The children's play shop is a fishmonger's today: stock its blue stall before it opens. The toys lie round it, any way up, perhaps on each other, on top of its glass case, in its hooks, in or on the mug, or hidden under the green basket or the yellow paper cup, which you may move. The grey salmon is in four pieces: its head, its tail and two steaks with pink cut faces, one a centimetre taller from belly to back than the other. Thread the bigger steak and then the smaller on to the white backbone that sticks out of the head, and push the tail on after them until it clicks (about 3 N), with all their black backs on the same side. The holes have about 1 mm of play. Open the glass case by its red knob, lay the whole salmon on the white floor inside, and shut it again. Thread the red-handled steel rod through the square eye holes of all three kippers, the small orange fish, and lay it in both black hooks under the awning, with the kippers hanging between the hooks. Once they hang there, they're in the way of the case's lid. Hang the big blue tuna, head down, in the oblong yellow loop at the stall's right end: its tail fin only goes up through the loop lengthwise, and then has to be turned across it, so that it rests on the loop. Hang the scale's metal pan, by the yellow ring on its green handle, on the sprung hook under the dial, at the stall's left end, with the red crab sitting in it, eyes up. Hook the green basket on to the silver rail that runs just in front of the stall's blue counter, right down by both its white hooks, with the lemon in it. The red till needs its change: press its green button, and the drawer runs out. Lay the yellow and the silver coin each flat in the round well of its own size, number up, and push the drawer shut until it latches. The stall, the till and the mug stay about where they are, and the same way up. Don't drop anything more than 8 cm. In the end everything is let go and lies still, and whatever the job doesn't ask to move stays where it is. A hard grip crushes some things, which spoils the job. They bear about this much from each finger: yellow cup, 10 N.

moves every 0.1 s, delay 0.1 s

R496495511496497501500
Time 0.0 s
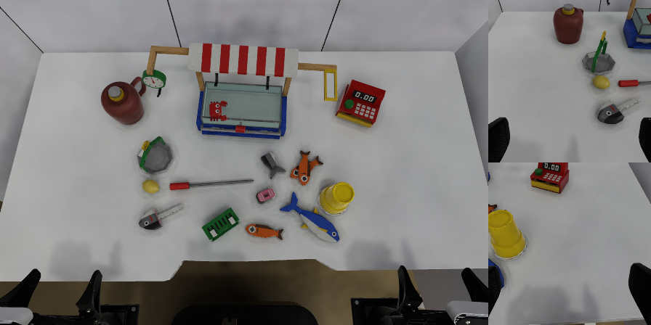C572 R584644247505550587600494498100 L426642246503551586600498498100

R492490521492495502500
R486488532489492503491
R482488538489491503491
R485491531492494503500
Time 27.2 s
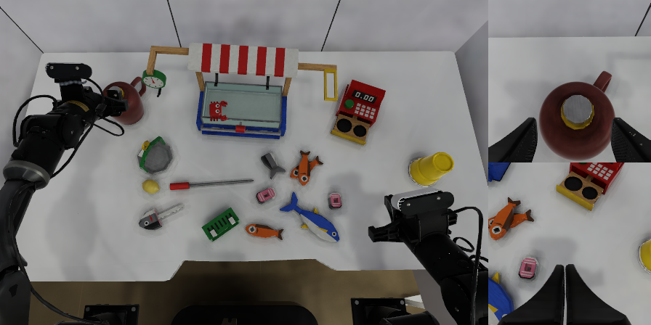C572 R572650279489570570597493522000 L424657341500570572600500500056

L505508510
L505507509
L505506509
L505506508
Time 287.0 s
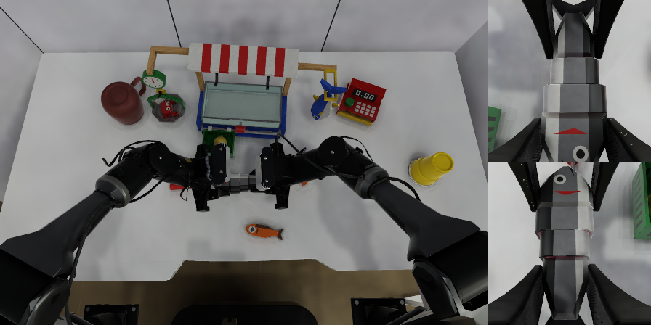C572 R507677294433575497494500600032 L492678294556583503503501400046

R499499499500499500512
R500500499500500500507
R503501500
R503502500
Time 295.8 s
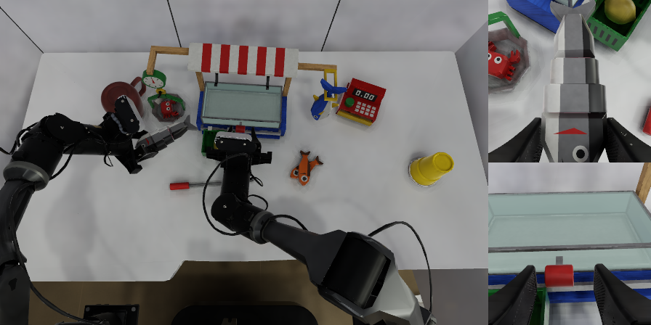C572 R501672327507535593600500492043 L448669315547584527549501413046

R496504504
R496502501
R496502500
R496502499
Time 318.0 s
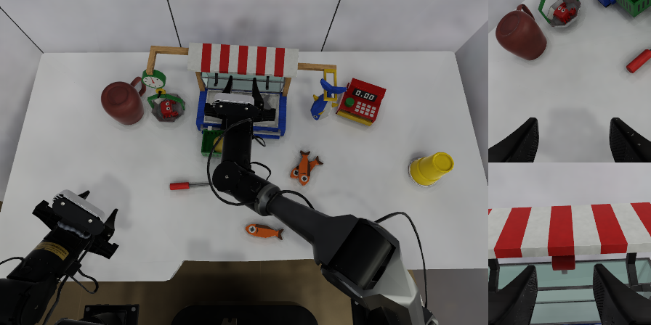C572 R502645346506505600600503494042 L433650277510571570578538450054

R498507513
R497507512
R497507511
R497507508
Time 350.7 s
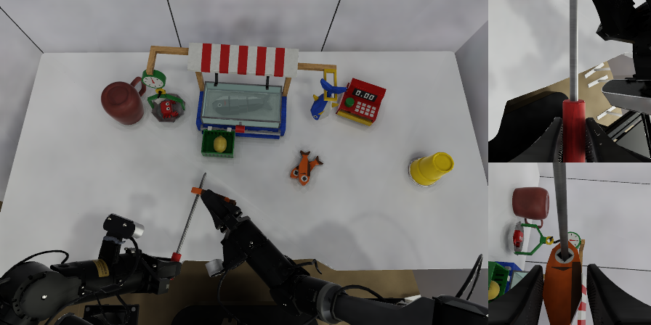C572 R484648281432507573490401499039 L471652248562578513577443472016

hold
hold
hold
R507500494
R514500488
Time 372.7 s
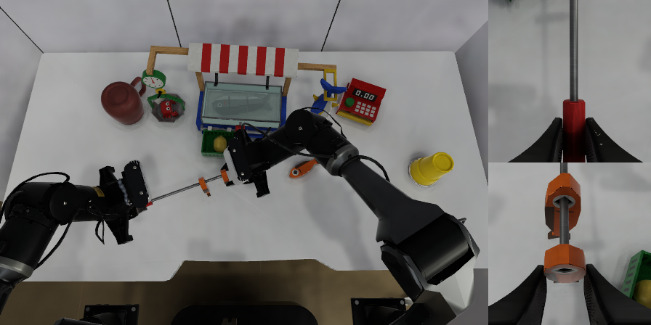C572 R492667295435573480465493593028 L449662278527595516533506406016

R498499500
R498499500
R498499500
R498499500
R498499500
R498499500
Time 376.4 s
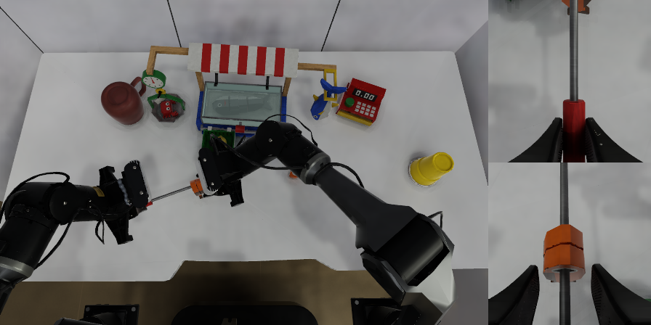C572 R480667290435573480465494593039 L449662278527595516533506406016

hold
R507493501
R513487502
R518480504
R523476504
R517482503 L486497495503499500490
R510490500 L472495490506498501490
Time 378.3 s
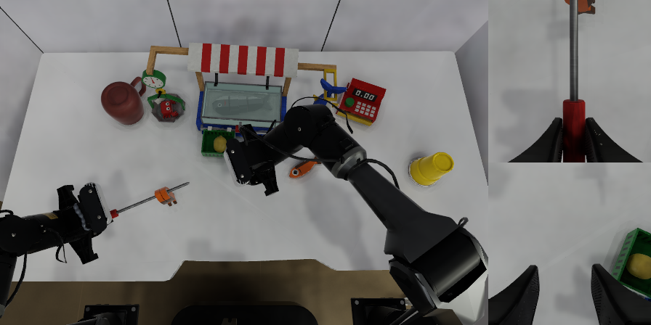C572 R501662296452587488462492592042 L432663272525593528538518409016

R537514510510500481507
R538515510510499479500
R537516510509499479506
R537517510509498478500
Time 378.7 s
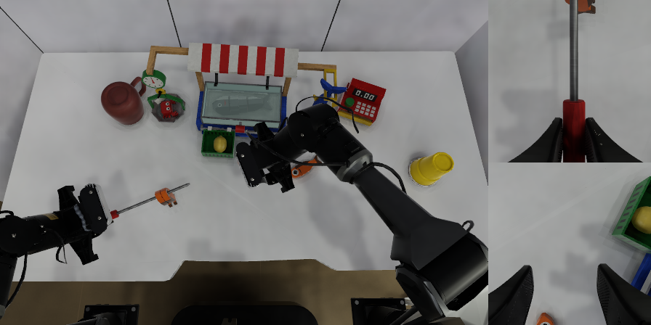C572 R513665300471596499459489591051 L432663272525593528538518409016

R537519509508498477500
R538520509507498477500
R538520508506498478500
R536520507504498480500
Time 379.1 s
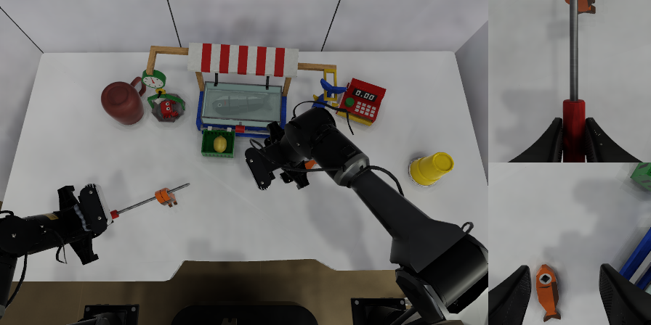C572 R525670304495600508455491589052 L432663272525593528538518409016

R529518505503498483500
R524516503501499486500
R519516502500499488500
R516515500499500490500
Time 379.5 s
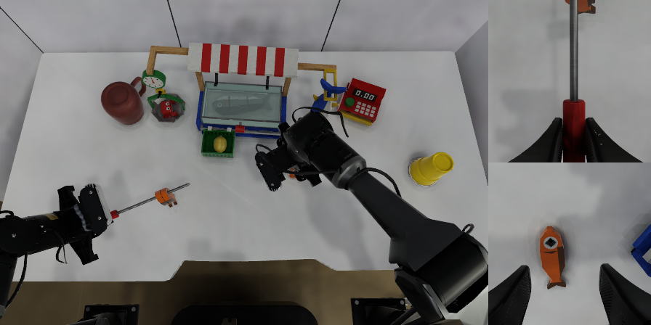C572 R533672306508599512453493588052 L432663272525593528538518409016

R514514500499500492500
R512513499499500493500
R510513499499499494500
R510512499499499494500
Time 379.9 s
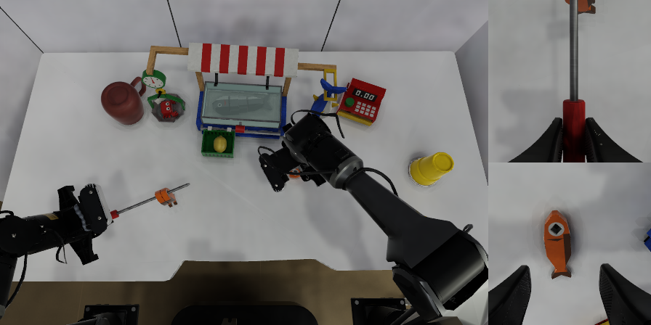C572 R537674307516598513452496588052 L432663272525593528538518409016

R509512500499499494500
R509512500499499495500
R506511500499499496500
R504509499499500497500
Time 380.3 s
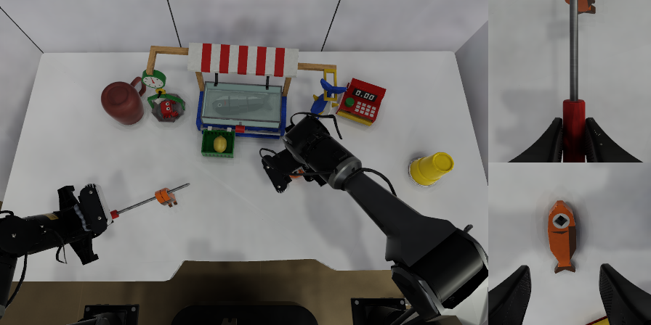C572 R540675307520597513451498587052 L432663272525593528538518409016

R502508500
R501508499
R501508499
R501508499
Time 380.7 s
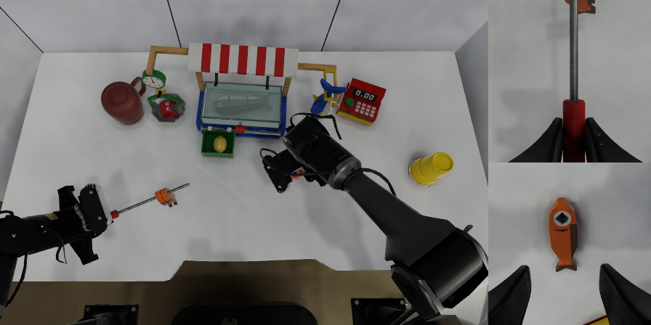C572 R540675307521597513452498588052 L432663272525593528538517409016

R501507499
R500505499
R499502500
hold
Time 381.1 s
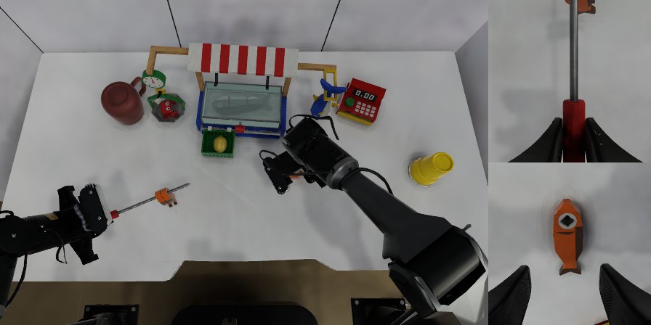C572 R541677306523597512452501588052 L432663272525593528538517409016

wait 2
R500508502
R501516504500499500500
R501515504
R502515504
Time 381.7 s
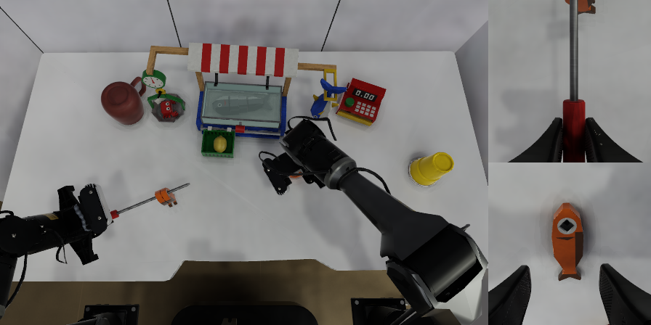C572 R541681307523597512451501587052 L432663272525593528538517409016

R503513504
R503512504
R503511503
R503508502
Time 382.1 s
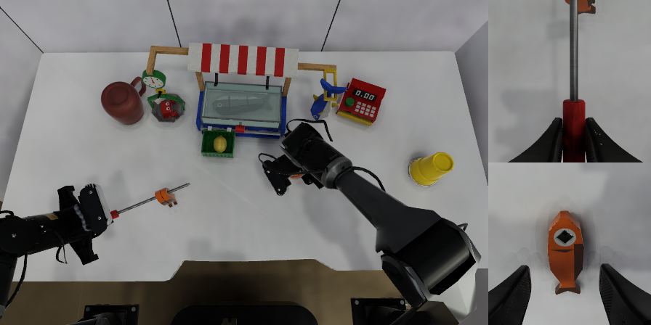C572 R541684307523597512451501587052 L432663272525593528538517409016

R503507502
R503507503
R504508503
R503507502
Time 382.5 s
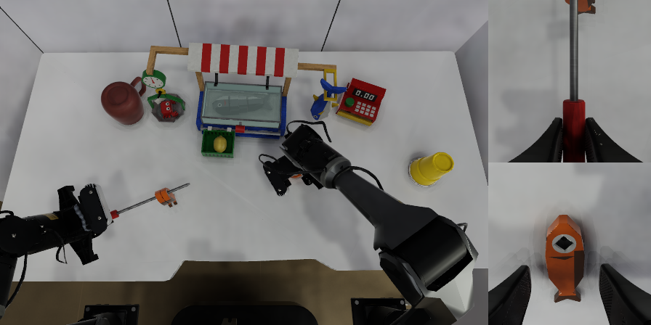C572 R542687308523597512451501587052 L432663272525593528538517409016

R503504501
R502501501
R502500501
hold
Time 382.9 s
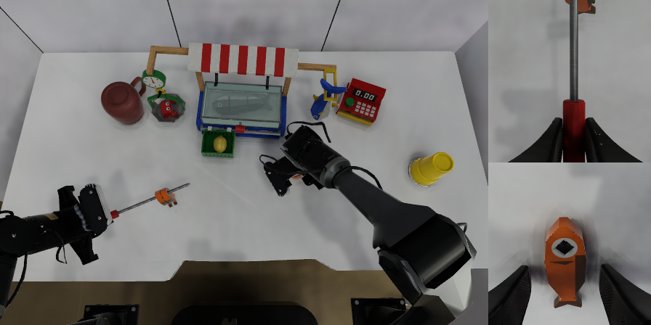C572 R542688308523597512451501587052 L432663272525593528538517409016

R501500501500500501495
R501500501500500501495
R501500501500499501490
R500500500500500501490
R499500500500500500490
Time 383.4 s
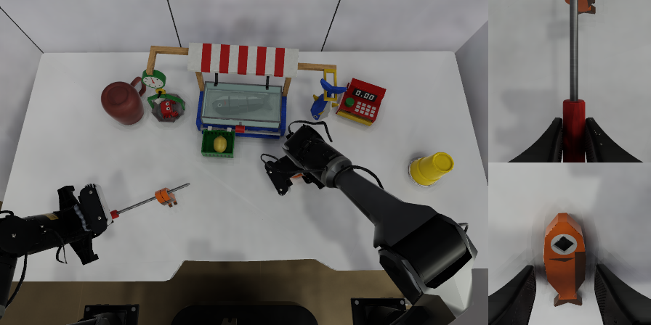C572 R543688308523597512451500587040 L432663272525593528538517409016

R499500500500500500490
R499500500500500500490
R499500500500500500490
R499500499500500500490
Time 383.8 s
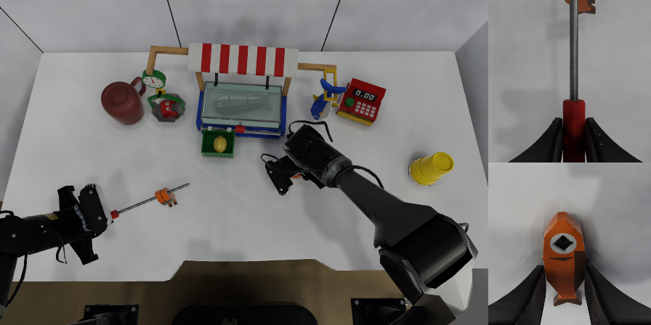C572 R543688308522597512451500587029 L432663272525593528538517409016

R499500499500500500490
R499500500500500500495
R499500500500500500495
R500500500500500500495
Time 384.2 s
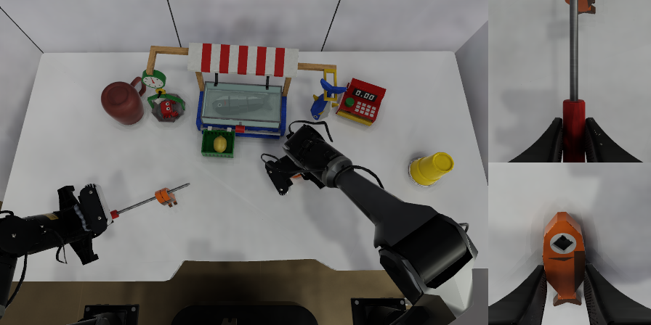C572 R543688308522597512451500587028 L432663272525593528538517409016

R500500500500500500505
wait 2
R500490500
R500480500
R491478490506501503500
R482478480512503505500
R476483474518503510500
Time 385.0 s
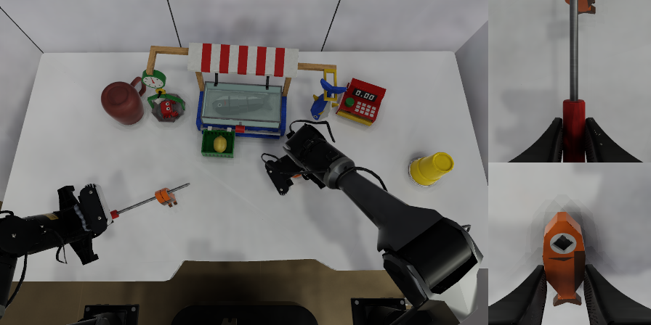C572 R541685307521597514452498587028 L432663272525593528538517409016

R476487476521503513500
R479488481521502516500
R481487485520501518500
R482487489518499520500
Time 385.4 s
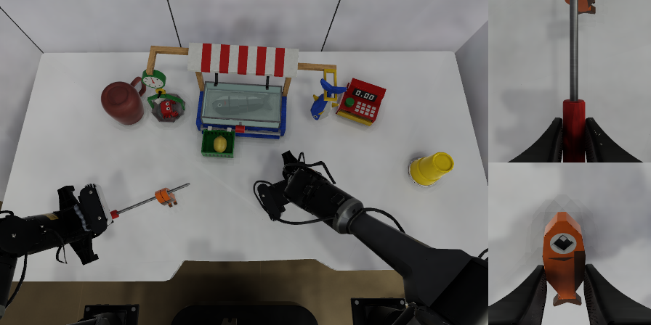C572 R534682296508593535457472586028 L432663272525593528538517409016

R481487490517497521500
R480487492515495522500
R479486493513493523500
R477485494511492523500
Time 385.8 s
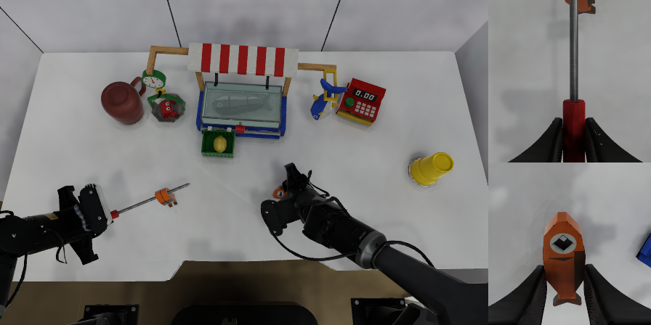C572 R529680293485586549463450578028 L432663272525593528538517409016

R475483493509491524500
R475482493507490524500
R474481493506489524500
R472480492504487523500
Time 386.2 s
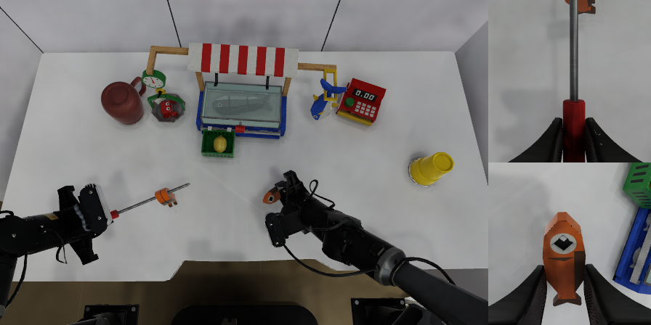C572 R522676290460576551469436571028 L432663272525593528538517409016

R471479492503487523500
R470478492501486523500
R470477493499486523500
R470478494496485522500
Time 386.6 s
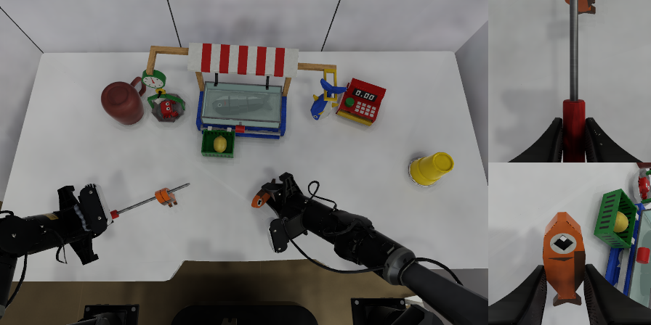C572 R512670288435562545477428566028 L432663272525593528538517409016

R470480495494485520500
R471479500492485519500
R471479503491485519500
R473481508489485518500
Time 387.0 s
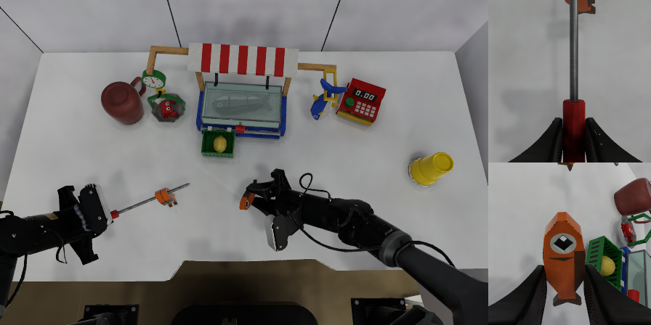C572 R503666287418550528481430569028 L432663272525593528538517409016

R475484510488484517500
R478489513486485515500 L509497506501503500490
R481492514486486513500 L517495511501506500490
R487495511489490509500 L517494512501507500490
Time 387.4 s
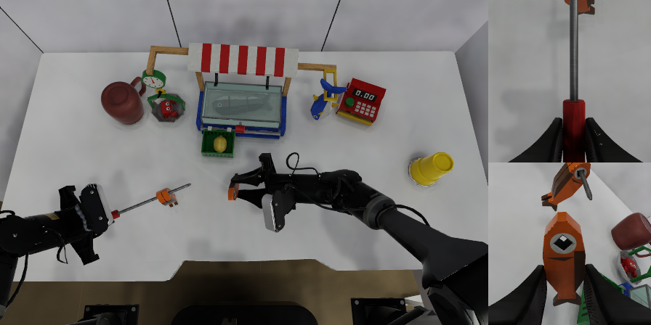C572 R495664291408538507480439577028 L434662273526592527535517408016

R491497509491492506500 L515498513500506500490
R493498508493494504500 L512501513500506501490
R495499508494495504500 L512502513501505501490
R496499507495496503500 L510502512501505501490
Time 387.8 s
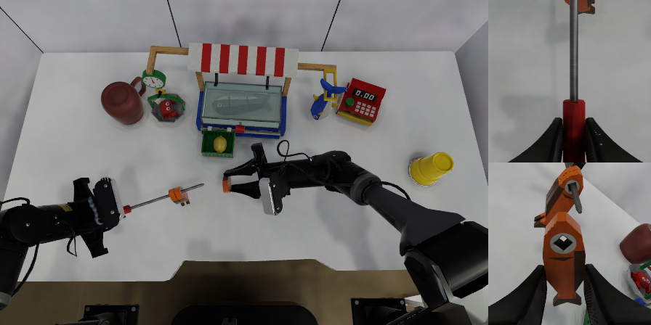C572 R492665293406534497478445581028 L439662275529592525529516406016

R497498506496496503500 L508501511501504501490
R497498506496497503500 L507501510501503501490
R497497506497497503500 L506501510502503501490
R497498506497497503500 L506501510502503501490
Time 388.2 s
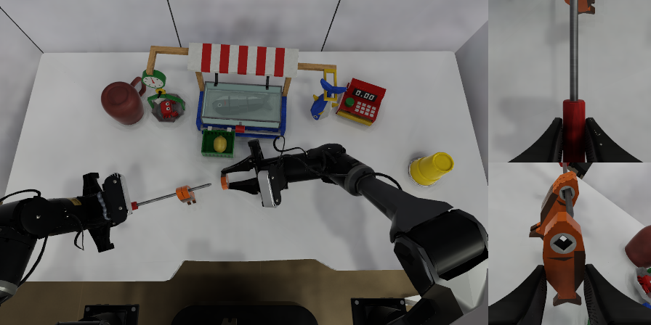C572 R491666294405531492476449583028 L442663277530592523526516405016

R498497506498497502500 L505501510502503501490
R499496504 L504500508502502501490
R500496503 L502500507
R500496502 L501499506
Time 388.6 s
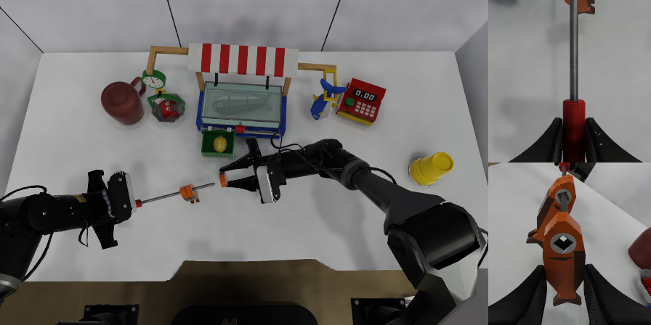C572 R490666295405530489475451583028 L443663278530592523524516404016

R500496502 L500499505
R500495503 L500499505
R501496502 L500500505
R501498501 L500500505
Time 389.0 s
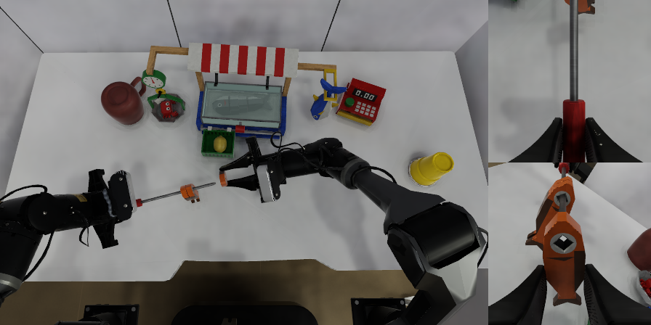C572 R490665296405530489475450583028 L443663279530592524524517404016

L499500503
hold
hold
hold
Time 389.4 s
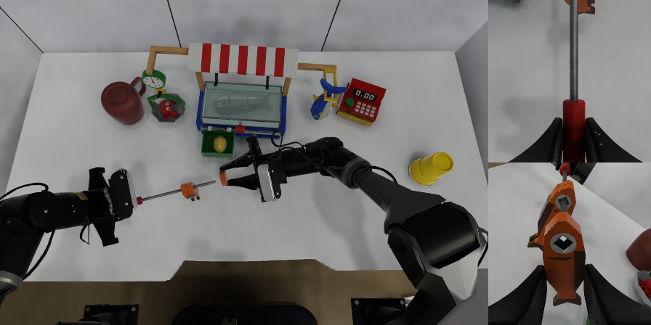C572 R491666296405530489475451583028 L443663280530592524524518404016

R498501500
R496502499
R494503499499500500500
R493503499
R494502500
R495501500
R497500501
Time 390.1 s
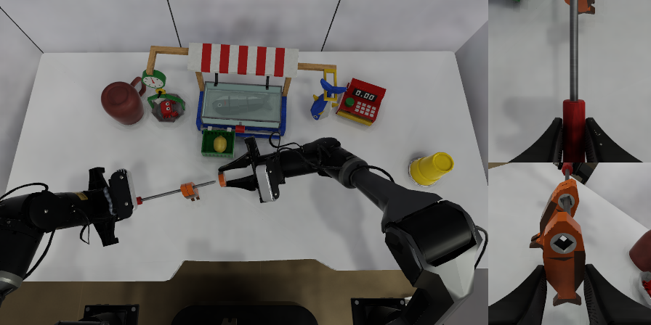C572 R490666295405530488474451583028 L443663280530592524524518404016

R497500501
R498500502
R498500502
R498500501
R499501501
hold
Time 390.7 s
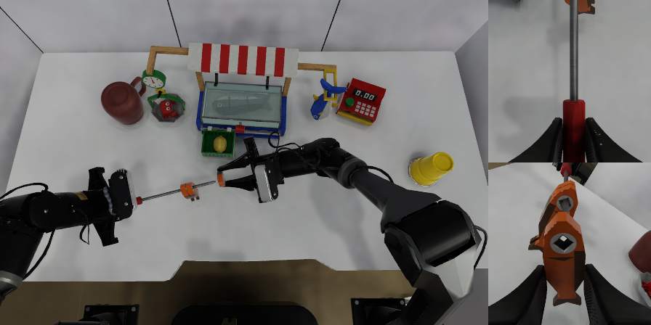C572 R489666295405529488475451583028 L443663280530592524524518404016

hold
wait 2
R498500500
R497500499
R495500499
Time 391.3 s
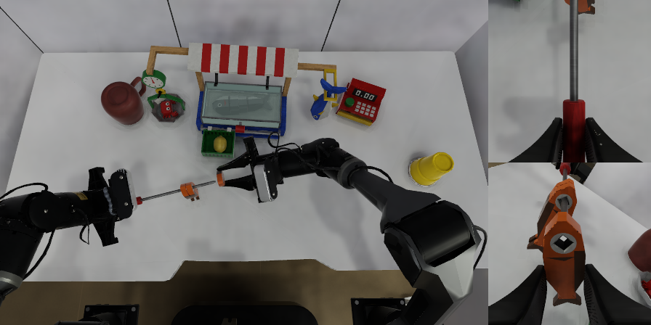C572 R489666295405530489475451584028 L443663280530592524524518404016

R494500499
R494500499
R494499499
R494499499
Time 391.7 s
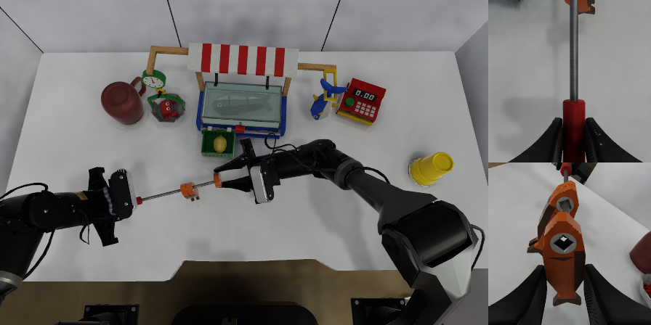C572 R487667295405530489475451584028 L443663280530592524524518404016

R494499500
R496500500
R498500500
hold
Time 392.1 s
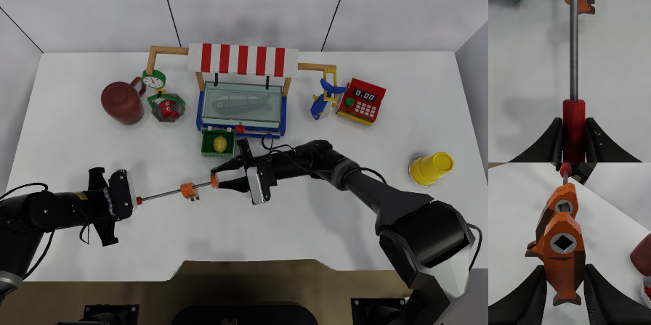C572 R486667295405530489475451584028 L443663280530592524523518404016

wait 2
R493500499
R487500497
R489500497
R489500497
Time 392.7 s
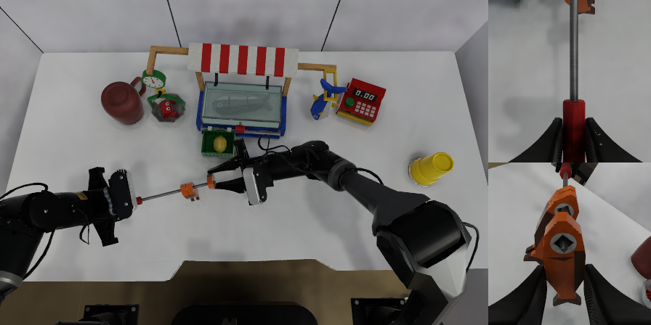C572 R483667294405530489475451583028 L443663280530592524523518404016

R489500498
R489500498
R491499498
R492499499
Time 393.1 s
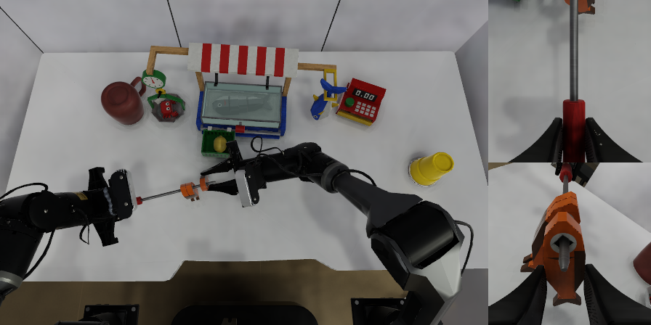C572 R480667293405530489475451583028 L443663280530592524523518404016

R492499499
R491500498
R492500498
R495500499
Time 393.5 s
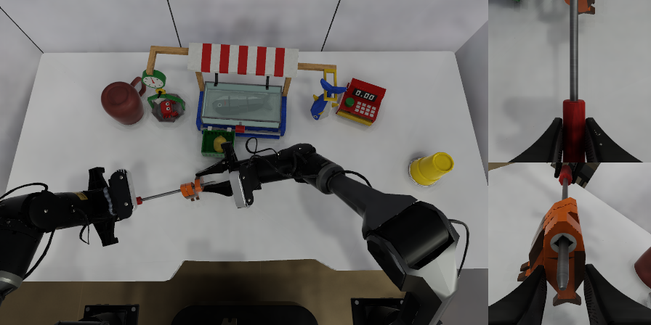C572 R477667292405530489475451583028 L443663280530592524523518404016

R497500500
R499499500
hold
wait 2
R500499500500500501514
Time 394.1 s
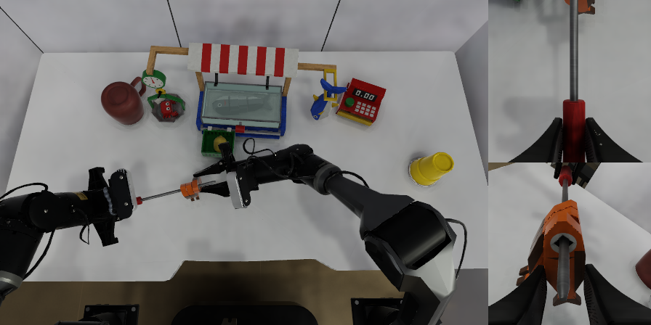C572 R476667292405530489475451584028 L443663280530592524524518404016

R500499500500500501512
R500500500500500501507
hold
hold
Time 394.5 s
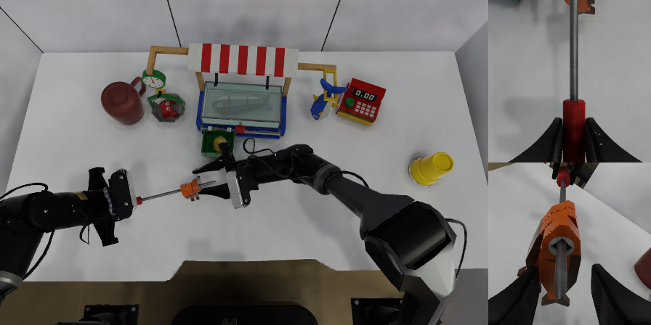C572 R476667293405529489475451584039 L443663280530592524524518404016

hold
R514497500
R527494502500500499500
R530492502502503499500
R528491503505506498500
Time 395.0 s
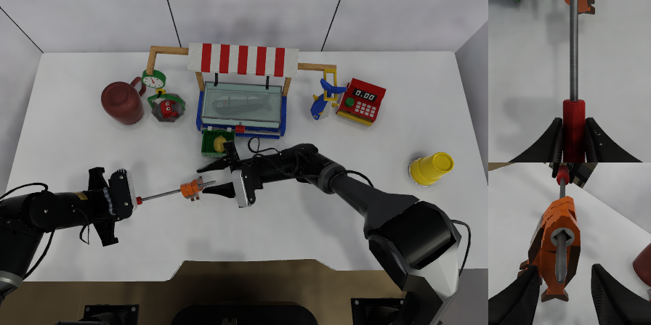C572 R481666294405530491477451584039 L443663280530592524524518404016

R519493502507512497500
R514496505509517495500
R515499509509522494500
R518499510509523492500
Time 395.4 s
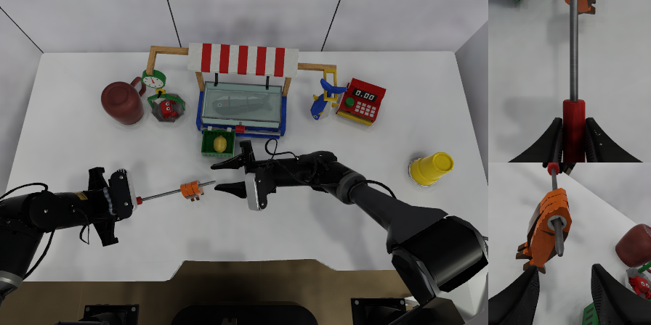C572 R487664295406533508488445583039 L443663280530592524524518404016

R524498511507523491500
R528497512505523491500
R534495512503524491500
R537494511502524492500
